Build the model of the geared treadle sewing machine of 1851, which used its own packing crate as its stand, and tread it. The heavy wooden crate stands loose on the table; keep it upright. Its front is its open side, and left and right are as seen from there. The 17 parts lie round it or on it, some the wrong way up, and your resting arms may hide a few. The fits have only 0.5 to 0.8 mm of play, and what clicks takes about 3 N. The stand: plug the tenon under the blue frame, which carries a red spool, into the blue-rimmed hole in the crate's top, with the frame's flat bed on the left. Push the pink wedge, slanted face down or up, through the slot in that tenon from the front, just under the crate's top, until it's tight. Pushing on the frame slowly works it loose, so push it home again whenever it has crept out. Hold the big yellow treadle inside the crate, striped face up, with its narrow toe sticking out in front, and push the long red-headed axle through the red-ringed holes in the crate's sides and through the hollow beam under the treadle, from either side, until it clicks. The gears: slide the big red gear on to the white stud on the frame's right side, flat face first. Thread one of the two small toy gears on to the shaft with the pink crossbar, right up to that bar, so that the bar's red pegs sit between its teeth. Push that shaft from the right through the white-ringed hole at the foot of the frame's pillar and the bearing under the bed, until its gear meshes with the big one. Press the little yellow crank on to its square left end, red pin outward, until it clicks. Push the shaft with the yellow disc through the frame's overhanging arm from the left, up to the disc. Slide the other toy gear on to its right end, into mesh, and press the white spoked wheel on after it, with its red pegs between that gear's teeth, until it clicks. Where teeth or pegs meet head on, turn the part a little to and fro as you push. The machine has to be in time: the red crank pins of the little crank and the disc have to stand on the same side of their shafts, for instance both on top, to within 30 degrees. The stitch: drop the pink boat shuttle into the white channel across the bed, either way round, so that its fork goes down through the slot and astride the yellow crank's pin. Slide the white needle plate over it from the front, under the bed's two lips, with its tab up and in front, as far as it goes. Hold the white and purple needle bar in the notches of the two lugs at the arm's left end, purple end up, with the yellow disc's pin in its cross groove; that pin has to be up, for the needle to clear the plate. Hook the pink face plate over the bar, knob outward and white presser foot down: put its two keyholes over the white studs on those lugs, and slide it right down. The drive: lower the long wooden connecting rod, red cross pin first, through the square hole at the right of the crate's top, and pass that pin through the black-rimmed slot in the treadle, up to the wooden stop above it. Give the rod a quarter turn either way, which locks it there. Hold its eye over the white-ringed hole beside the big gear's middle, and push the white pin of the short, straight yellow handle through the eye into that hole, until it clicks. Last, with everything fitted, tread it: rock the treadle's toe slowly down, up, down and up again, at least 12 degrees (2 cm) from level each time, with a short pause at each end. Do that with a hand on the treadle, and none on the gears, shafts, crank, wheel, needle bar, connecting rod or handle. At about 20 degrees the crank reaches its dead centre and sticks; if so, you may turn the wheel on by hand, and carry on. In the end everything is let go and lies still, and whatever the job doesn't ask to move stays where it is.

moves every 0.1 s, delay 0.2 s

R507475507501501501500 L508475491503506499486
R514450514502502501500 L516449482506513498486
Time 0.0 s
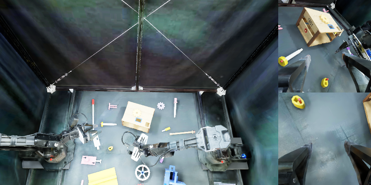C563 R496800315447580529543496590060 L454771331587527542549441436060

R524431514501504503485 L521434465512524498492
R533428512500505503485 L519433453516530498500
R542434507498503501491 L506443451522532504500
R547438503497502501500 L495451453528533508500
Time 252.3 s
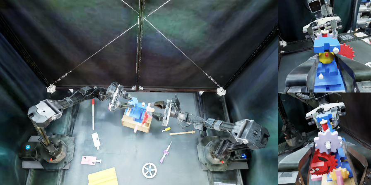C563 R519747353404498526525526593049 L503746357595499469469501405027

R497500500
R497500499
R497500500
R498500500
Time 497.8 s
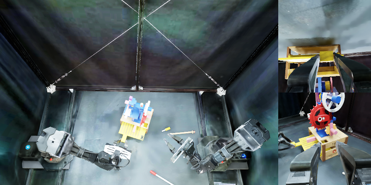C563 R544760318428504569569497572027 L486797321519571568404499528024

L500499499
L498499501
L498499501
L498499501500503500490
L498499502500503500490
L498498502500503500490
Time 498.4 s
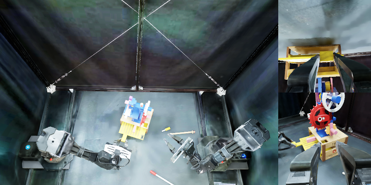C563 R544760318428504569569497572027 L486797322520571568404499529024

L499499503
L499499505
L499498505
L501499504
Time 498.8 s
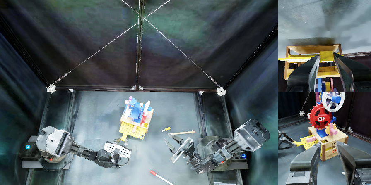C563 R544760318428504569569497572027 L486797323521571567405499530024

L503500504
L505500503
L504500503
L504500503
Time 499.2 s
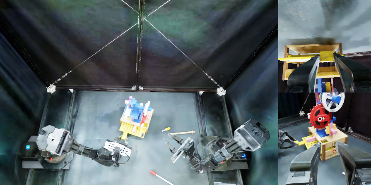C563 R544760318428504569569497572027 L487797325521571567405499530024

L505500503
L505500504
L505500504
L505501504
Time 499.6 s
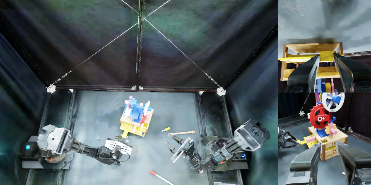C563 R544760318428504569569497572027 L487797328521571567405499530024

L505500503
L505500504
L505500505
L505499504
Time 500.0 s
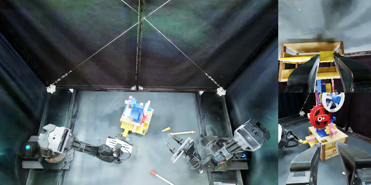C563 R544760318428504569569497572027 L488797330521571567405499530024

L505500504
L505500504
L505500504
L505500504
